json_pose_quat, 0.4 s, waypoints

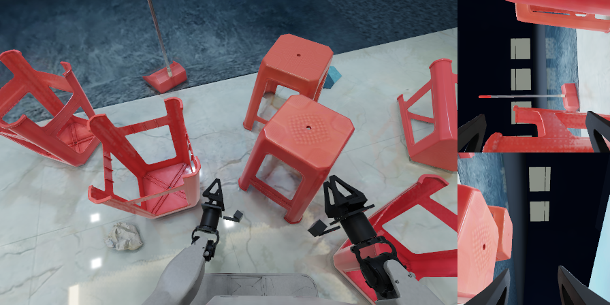R 378 -197 632, 95 32 0, 0 0 100, 44. L 451 101 408, 98 -20 -4, -4 0 -100, 89. Base. Camera 161 60 1169, 50 0 -87, 0 -100 0
{"right": {"position": [0.378, -0.197, 0.632], "rotation": [0.411, 0.411, 0.574, 0.577], "gripper": 0.044}, "left": {"position": [0.451, 0.101, 0.408], "rotation": [0.437, -0.456, 0.557, -0.539], "gripper": 0.089}, "base": [0.000, 0.000, 0.000]}

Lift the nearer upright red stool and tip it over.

{"right": {"rotation": [0.411, 0.412, 0.573, 0.577], "gripper": 0.045}, "left": {"position": [0.480, -0.053, 0.439], "rotation": [0.348, -0.341, 0.618, -0.617], "gripper": 0.090}}
